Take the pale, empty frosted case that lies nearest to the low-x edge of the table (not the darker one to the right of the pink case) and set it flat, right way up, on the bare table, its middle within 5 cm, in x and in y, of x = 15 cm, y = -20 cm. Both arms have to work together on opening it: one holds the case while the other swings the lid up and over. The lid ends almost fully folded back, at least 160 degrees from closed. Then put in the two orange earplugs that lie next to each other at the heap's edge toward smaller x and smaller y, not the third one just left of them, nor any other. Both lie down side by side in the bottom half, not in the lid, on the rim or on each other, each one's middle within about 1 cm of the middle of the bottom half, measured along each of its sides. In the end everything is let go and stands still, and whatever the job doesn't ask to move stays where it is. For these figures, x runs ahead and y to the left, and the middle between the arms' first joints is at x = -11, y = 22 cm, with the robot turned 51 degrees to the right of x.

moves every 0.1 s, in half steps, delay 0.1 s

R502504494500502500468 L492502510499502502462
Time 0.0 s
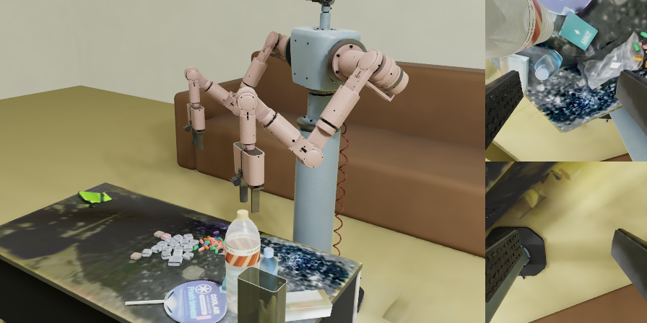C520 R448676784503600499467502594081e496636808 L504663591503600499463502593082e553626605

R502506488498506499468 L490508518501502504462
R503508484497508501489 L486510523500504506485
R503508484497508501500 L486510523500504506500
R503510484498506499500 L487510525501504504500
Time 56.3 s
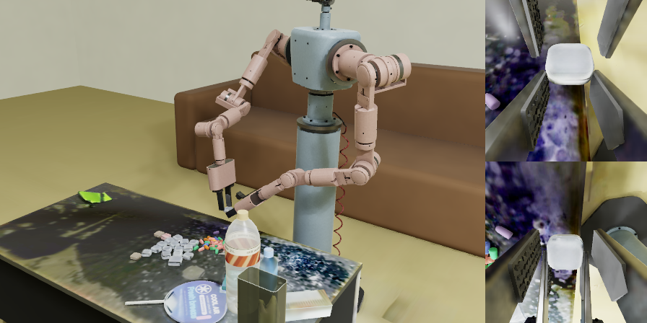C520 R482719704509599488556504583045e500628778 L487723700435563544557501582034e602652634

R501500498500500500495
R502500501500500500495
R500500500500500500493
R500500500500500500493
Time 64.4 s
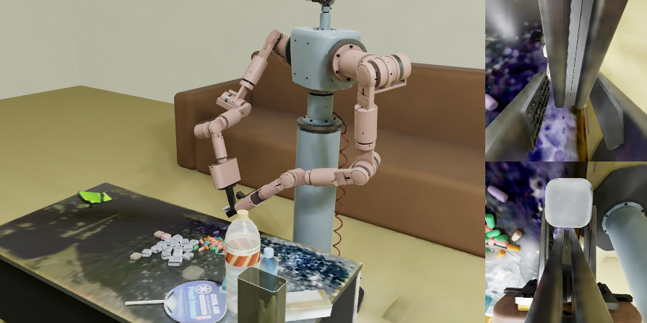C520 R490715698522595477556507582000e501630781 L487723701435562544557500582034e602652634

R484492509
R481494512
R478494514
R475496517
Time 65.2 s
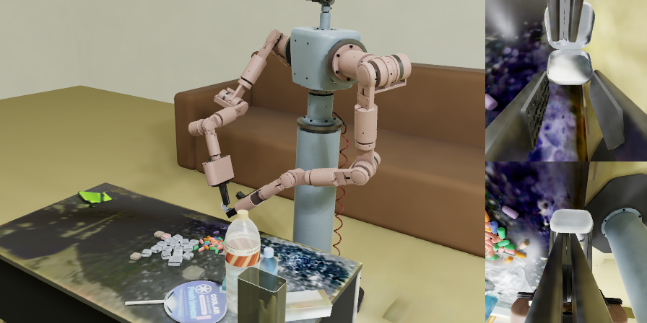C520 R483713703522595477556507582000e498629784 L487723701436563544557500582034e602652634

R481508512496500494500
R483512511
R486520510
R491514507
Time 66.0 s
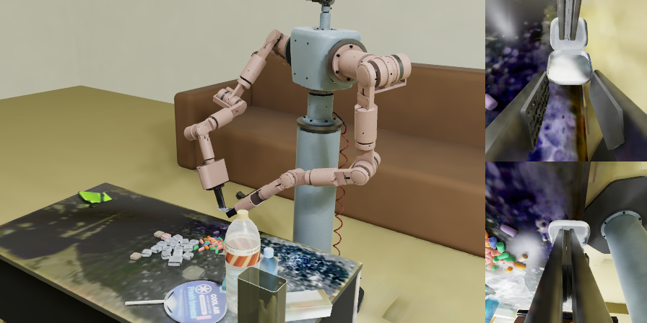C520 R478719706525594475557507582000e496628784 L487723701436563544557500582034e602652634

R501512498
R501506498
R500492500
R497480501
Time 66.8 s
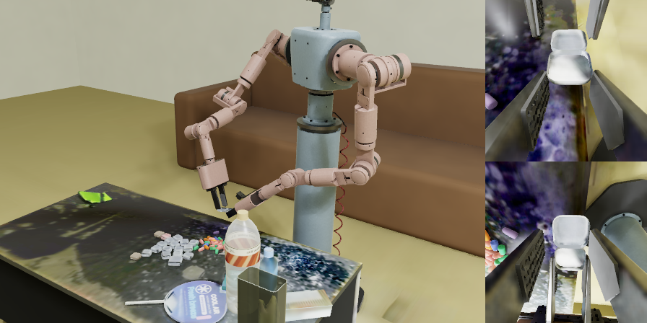C520 R478719707522595477557507582041e496628784 L487723701436563544557500582034e602652634

R494498504504500506500
R497500501507500509500
R500502500512500515500
R501502498507500509500
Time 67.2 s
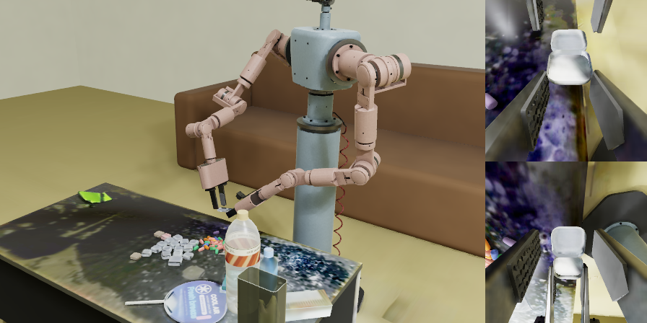C520 R476719708516597483557505582046e496628784 L487723701436563544557500582034e602652634

R501504496
R500504500
R500504500
R500504500
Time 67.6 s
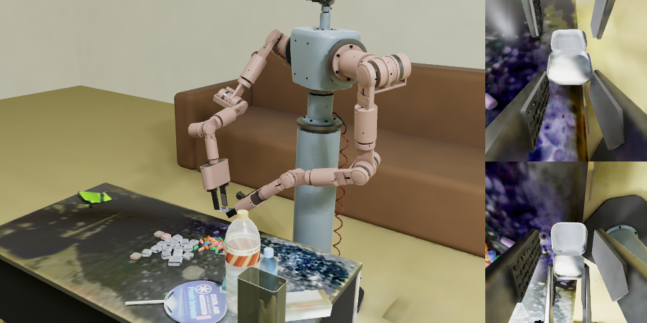C520 R477719707514598485557505582046e497627782 L487723701436563544557500582034e602652634

R500504500
R500504500
R500506500
R500506500
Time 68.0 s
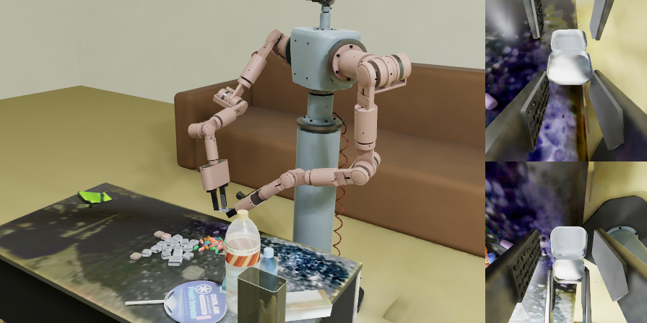C520 R476720708513598485557505582046e497627782 L487723701436563544557500582034e602652634

R502506501
R503504499
R501504498
R500504500
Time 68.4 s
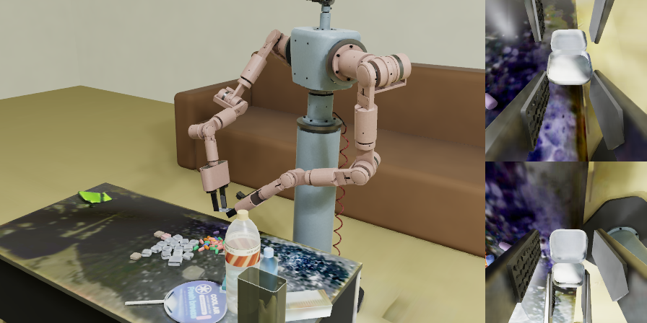C520 R477721708513598485557505582046e497627782 L487723701436563544557500582034e602652634

R500502500502500501481
R500500500502500501481
R501500498500500500493
R500500500498500499494
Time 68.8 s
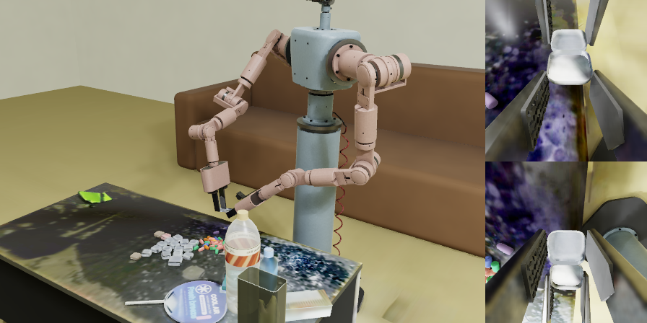C520 R477722708513598486557504582034e498627781 L487723701436563544556500583034e602652634

R500500500500500500494
R500500500500500500494
R500500500500500500504
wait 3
L500500500500500500524
L500500500500500500524
L500500500500500500510
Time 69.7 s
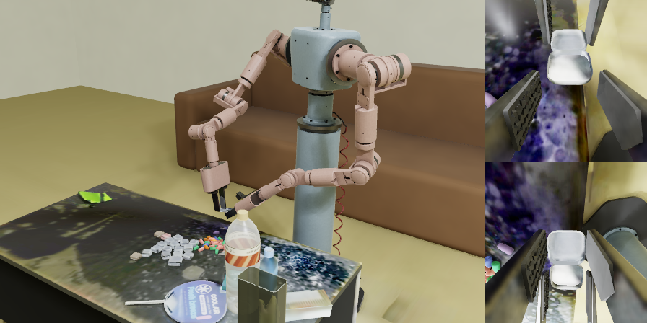C520 R477722708513598485557505582034e497627781 L487723701436563544556500583053e602652634

hold
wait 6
R490502505
R479504512
R476504515
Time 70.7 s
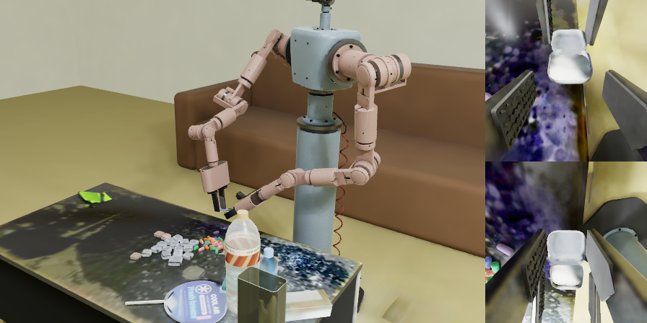C520 R476722708513598485556505582034e497627781 L487723701436563544556500583057e602652634

R478502514
R476506509501502503500
R473510505502504505500
R473510503502504505500
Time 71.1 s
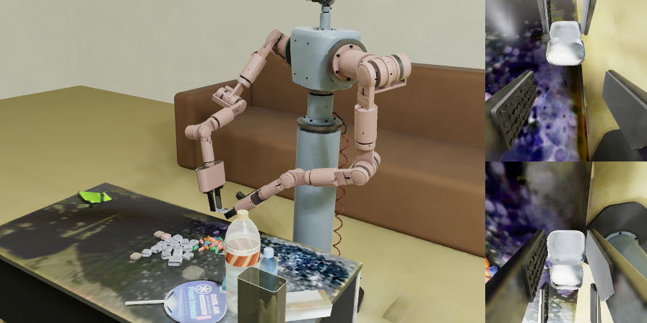C520 R471724710512598486557505582034e496626781 L487723701436563544556500583057e602652634

R478508503
R477510498502502505500
R476512496504504508500
R477512494504504508500
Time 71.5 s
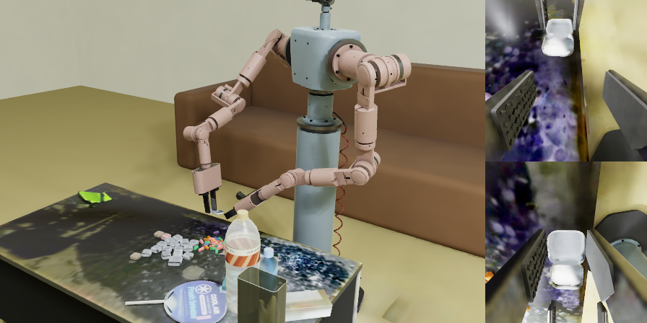C520 R466726711508599488559505581034e495624779 L487723701436563544556500583057e602652634

R479510495502504505500
R485516495502504505500
R487522494
R489526494501502503500 Le495500490
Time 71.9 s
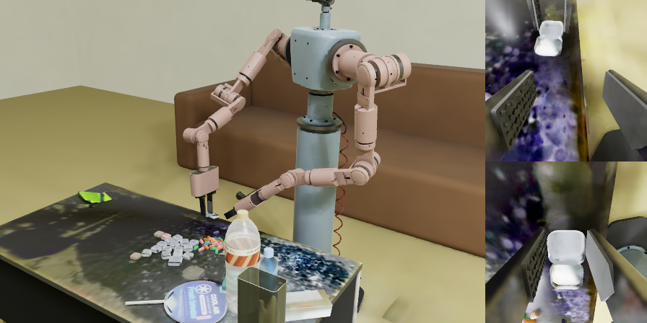C520 R462729711504599489561506579034e494621774 L487723701436563544556500583057e602652634

R491518497 Le495500490
R497510497
R499508497
R501506498 L500496487
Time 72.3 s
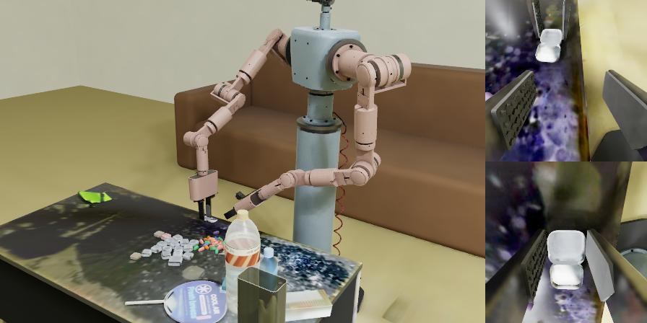C520 R460733710503599490562506578034e494617769 L487723700435563544556500583057e601652632

R501504498e503502497 L502492477
R500504500 L502490471
R503504499 L502494482
L496494482499498497500
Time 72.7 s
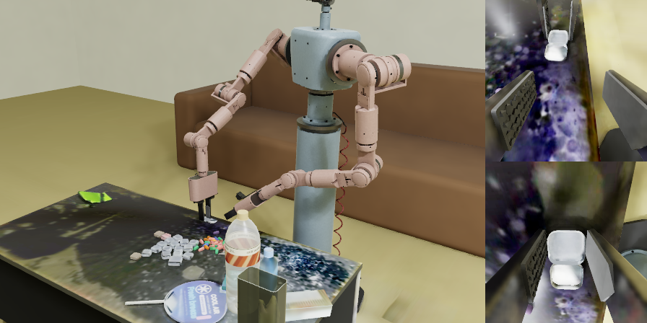C520 R460734710503599490562506578034e495616767 L487722696435563544556501583057e601652628

R503502499 L493492477498498495500
R500502500 L491490471
L494494481
R500502500499500502516 L491496482498498495483
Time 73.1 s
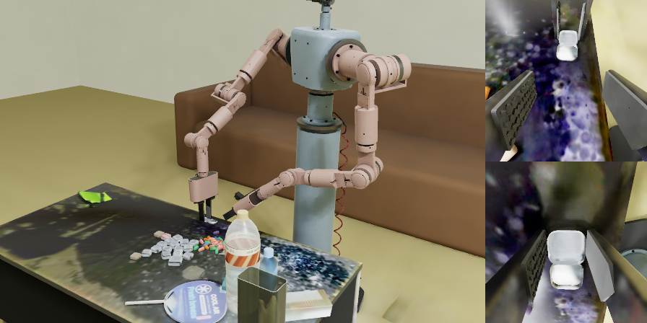C520 R460734710503599490562506578034e495615766 L486720692436564542556501583057e600652624

R500502500499500502516 L486494480494498492483
R501502503500500500508e498492495 L480492478494498492493e478496501
Re495486490 L486494485e490500509
R496498501 L486494487498498495500
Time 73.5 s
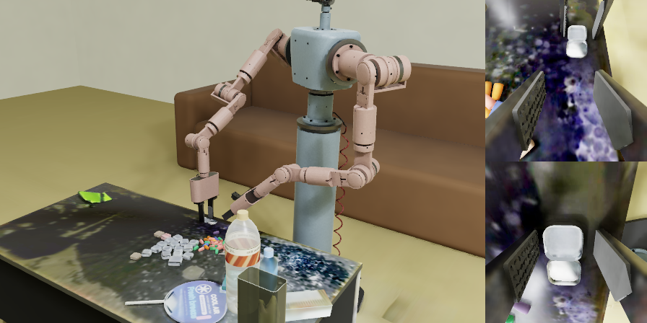C520 R461735710503599489561507579049e495616767 L484720688439569540555501583041e596651623

L483496481496498492500
L478492478494498492500
L484494486496498494500
L484494486498498495500
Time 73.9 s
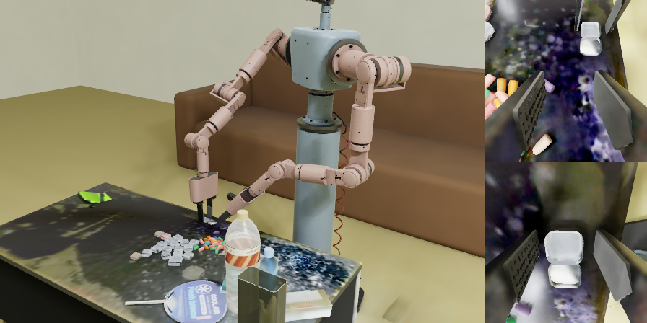C520 R460735710502599489562507579049e494615767 L480719684442573536554501584040e591650622

L482494483496498492500
L477492479494496492500e471492509
L483494488496498494500e483496513
R500494500 L485496488498498495500
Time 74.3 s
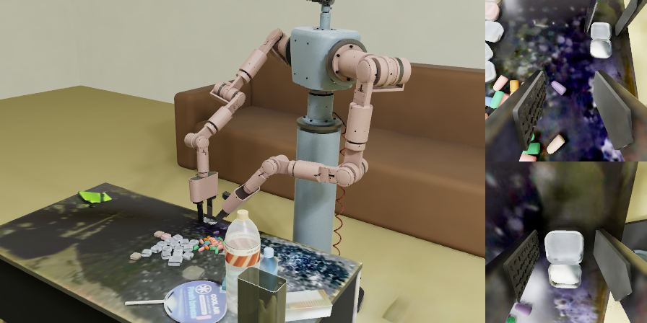C520 R460735710502599489562507579049e494615767 L477718681446577533553500585040e586649623

R500488500 L482496483496498492500
R500486500e511524517 L477494479494498492500
R501492504e510518508 L481494487496498494500
R500488506 L488496492
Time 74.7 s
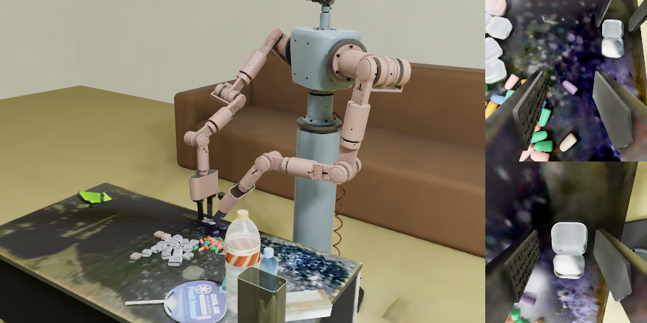C520 R460732709502599489561508579049e495618770 L474717678449581530552500586040e580647623

R499478510 L490498492499498497500
R496474511500498500500 L491498490498498495500
R498476512 L491498490
R496474511499498502500 L489498490497500497500
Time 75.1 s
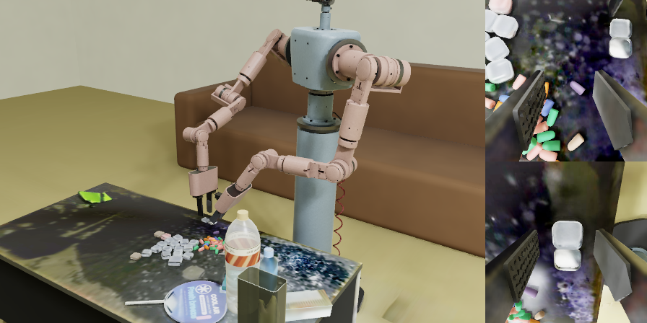C520 R460727710502599489561508579049e495622775 L472717676451582529551500586040e577646623

R496474511 L489498490498498495500
R498476512 L490496492
R497478516498496499500 L490498492499500497500
R495480520497494501500 L491502490497500497500e477488492
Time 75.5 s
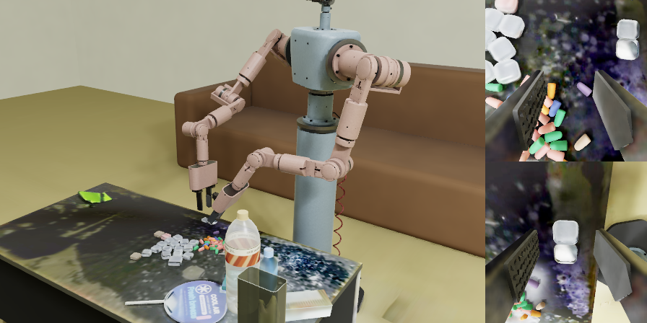C520 R459722712502599488560509580049e494624780 L470717674453584527550500587040e574645623

R494482523497494503500e504520537 L489500490497498497500
R496482524497494501500e505520535 L490500492497500497500
R496484524497494501500 L491500490498500495500
R494482523497494501500 L490500492
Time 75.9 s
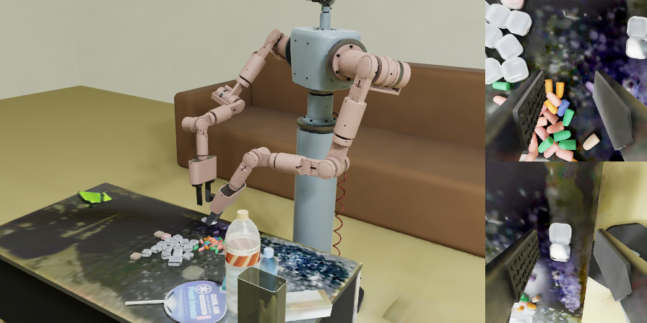C520 R458717716501599486556511582049e494627787 L468717672455586525549501587040e570643622

R496482524497494501500 L488500492499498497500
R496482524495494502500 L493504491
R495484526495494502500 L492506493
R493486527497494501500 L494510494
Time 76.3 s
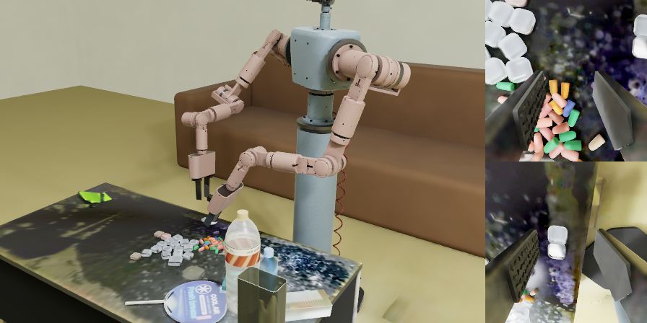C520 R457713720500598483552515584049e493629795 L467718670457587524549501587040e567641622

R493484525497494501500 L494510494
R494482523497494503500 L496510494
R494484523497494503500 L496508494e488492492
R496486524497494501500 L493508495e488492492
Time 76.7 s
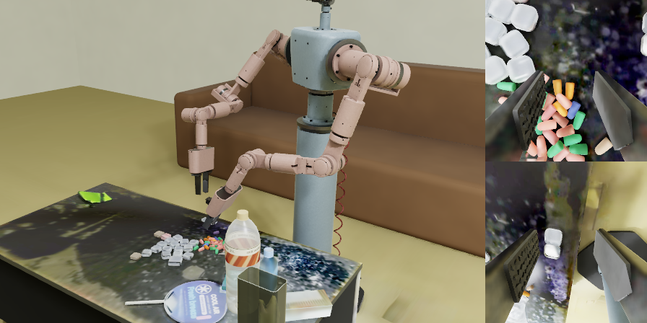C520 R456710724499598480548518586049e492630801 L466720669457587524549500587040e566641622

R498490518 L496506494
R497492514497498501500 L499506497
R497490514497496501500 L500508500
R497490516 L498508499
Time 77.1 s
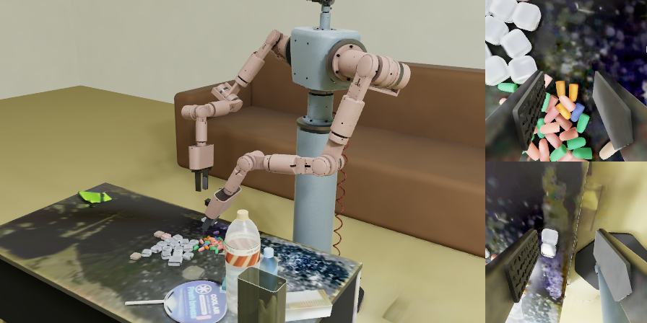C520 R456708728499598479545519587049e491630806 L465721668457587524548500587040e565640621

R495490513497496501500 L498506499
R498492512 L500504500
R497494514 L500506500
R498494512499498502500 L500506500
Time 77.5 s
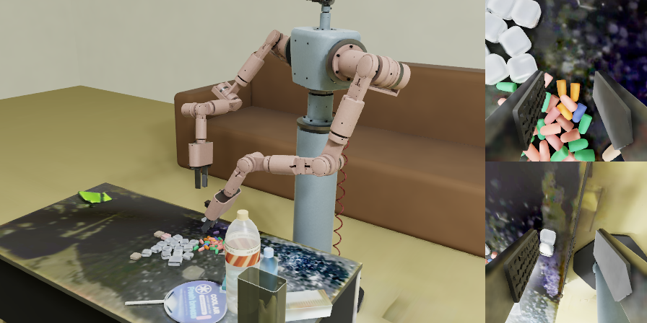C520 R455706730499597477543521588049e491630810 L465723668457587524549500587040e565640621

R499494510 L500504500
R499494508498496499500 L499504502
R499496508 L499504502
R497496508
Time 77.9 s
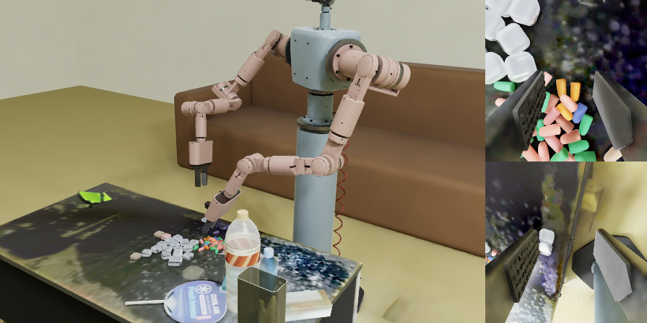C520 R455704732499597476541522588049e491630812 L465724668457587524549500587040e565640621

R498496506 L500502500
R498496506499498502500 L500504500
R500496506
R500498506
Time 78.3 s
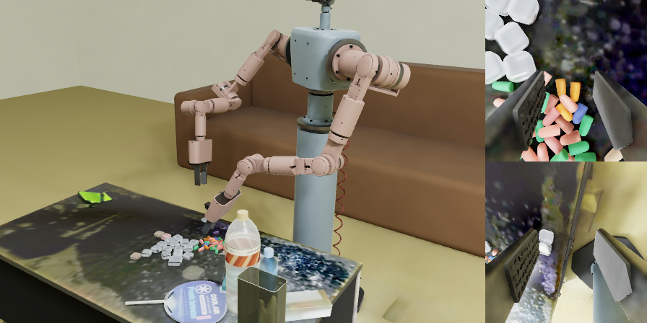C520 R454703733499597476540523589049e490629813 L465725668457587524549500587040e565640621

R499498504 L499502502
R499498504498498499500
R501496504 L500502500
R500496506
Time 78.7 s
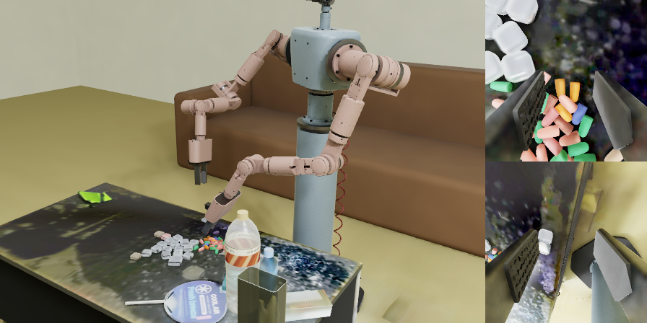C520 R454703734499597475539523589049e490629815 L465725668457587524549500587040e565640621

R498498506 L500502500
R498498506
R501498504499498502500 L500502500
R499496504 L500502500
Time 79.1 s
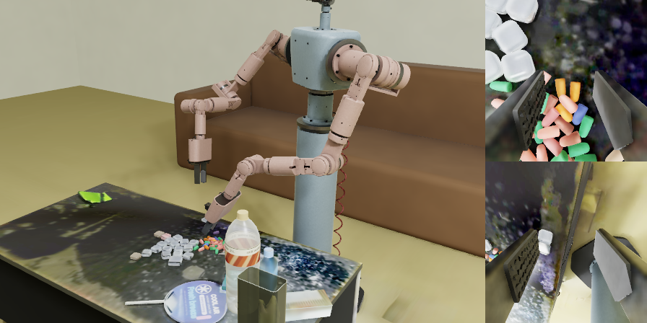C520 R454702735499597475539524589049e490629816 L465725668457587524549500587040e565640621

R499498504 L498502499
hold
hold
hold
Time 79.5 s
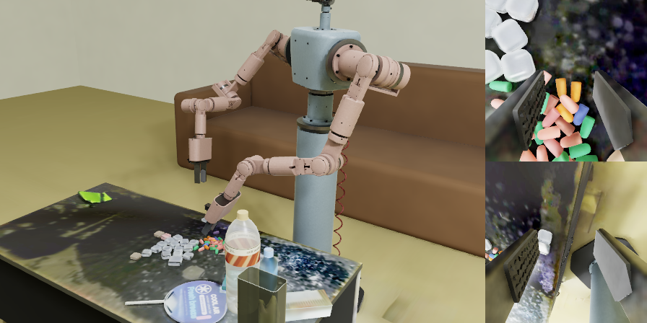C520 R454702735499597474538524589049e490629816 L465726668457587524549501587040e565640622

hold
L500506506500502500480
L500510511500504500480
L499508508500504500493
L499508508
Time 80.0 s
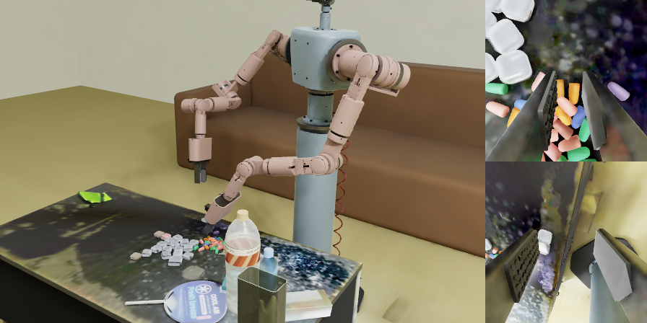C520 R454702735499597474538524589049e490629817 L465727669457587524550500587021e564640622

L499510508500504500500
L499510508
L500508506501502498500
L499506508500504500500
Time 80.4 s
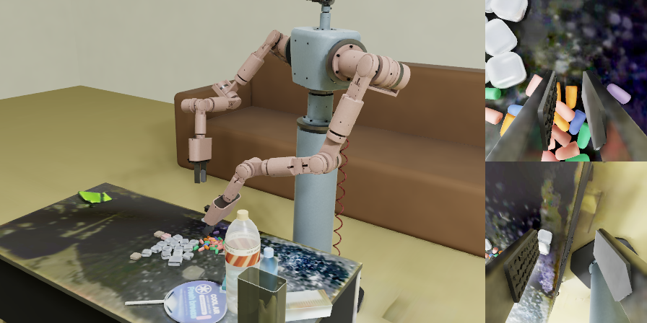C520 R454702735499597474538524589049e490629817 L465729670458587525552500585021e563639623

L499506508
L500506506
L501504504
L501504503
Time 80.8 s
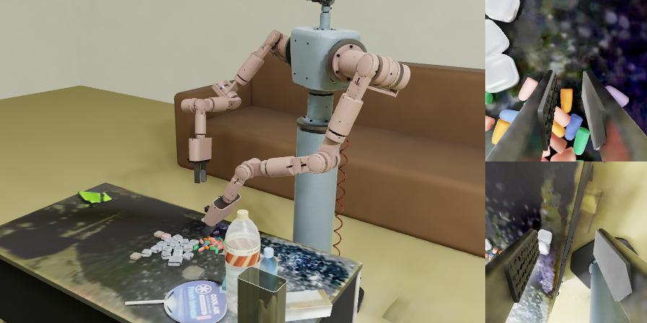C520 R454702735499597474538524589049e490629817 L465730671458587526553500585021e562638624

L502506501
L500506500
L500506500
L500504500
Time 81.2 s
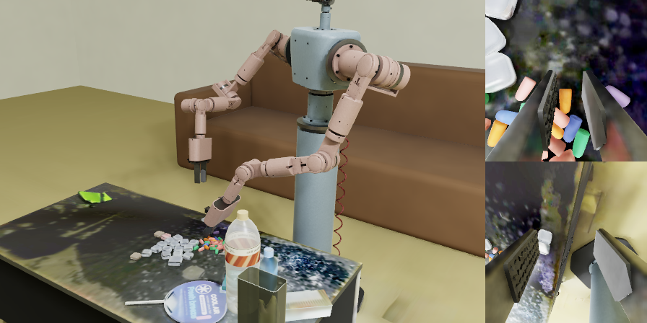C520 R454702735499597474538524589049e490629817 L465731672458587526553500585021e562638624

L501504503
L501504503
L503504503
L503504503
